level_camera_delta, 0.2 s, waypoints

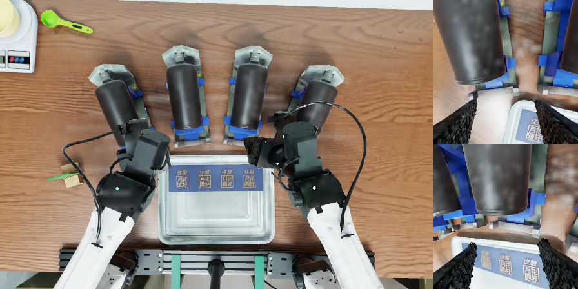R 106 725 38, -40 83 39, 89 45 -2, 61. L -178 723 20, -18 90 39, 97 11 20, 61. Camera 851, 0 100 4, 100 0 0

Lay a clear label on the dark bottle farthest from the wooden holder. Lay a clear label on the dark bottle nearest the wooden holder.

R490565420486493457494 L578567431483520478494
